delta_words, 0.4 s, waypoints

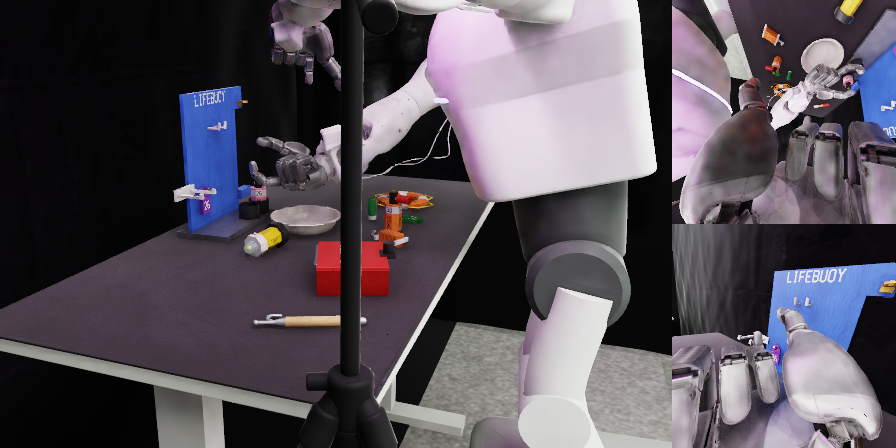R -156 222 1264, -71 -57 -42, 19 -72 67, 42, tips -54 -70 197, -51 -123 197, -28 -78 95, -8 -81 90, 11 -88 80. L -32 81 1133, 18 97 16, -57 -3 82, 95, tips -63 47 190, -68 161 190, -28 84 91, -7 86 85, 10 93 75. Camera 391, 0 28 96, 100 0 0

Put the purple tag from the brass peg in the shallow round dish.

R left 28 down 35 near 13 tipnear 22 cw 10 tipright 17 close 1 L right 0 tipaway 0
